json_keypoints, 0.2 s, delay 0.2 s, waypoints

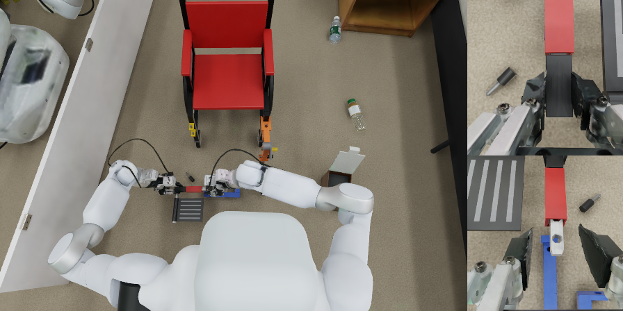R 368 154 154, 1 59 -81, 100 2 3, 41. L 369 265 104, 2 -63 -78, -100 -2 -1, 22. Camera 45 21 1440, 35 2 -94, 6 -100 0
{"right": {"points": [367.1, 83.1, 250.8, 337.3, 153.0, 153.0, 398.6, 154.5, 154.7]}, "left": {"points": [366.6, 339.8, 197.0, 348.5, 264.1, 103.3, 390.4, 265.1, 103.8]}}

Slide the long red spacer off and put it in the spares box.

{"right": {"points": [366.8, 88.8, 256.5, 336.5, 160.1, 159.8, 398.4, 161.8, 161.5]}, "left": {"points": [367.9, 334.1, 199.6, 360.6, 258.0, 106.6, 380.6, 258.4, 106.8]}}
